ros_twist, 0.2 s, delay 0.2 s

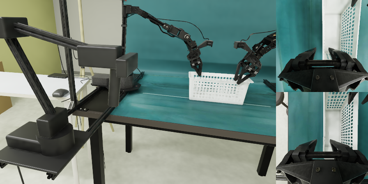R -67 -133 137, -2 49 -87, 100 2 -1, 48. L 70 35 127, 1 -46 -89, -100 -2 0, 48. Camera -1054 121 398, 91 22 -35, 24 -97 1

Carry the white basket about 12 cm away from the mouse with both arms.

right_twist: {linear: {x: -0.001, y: 0.014, z: -0.024}, angular: {x: 0.00, y: 0.01, z: -0.01}}
right_gripper: {position: 0.031}
left_twist: {linear: {x: -0.002, y: -0.014, z: -0.023}, angular: {x: -0.04, y: -0.01, z: -0.03}}
left_gripper: {position: 0.031}
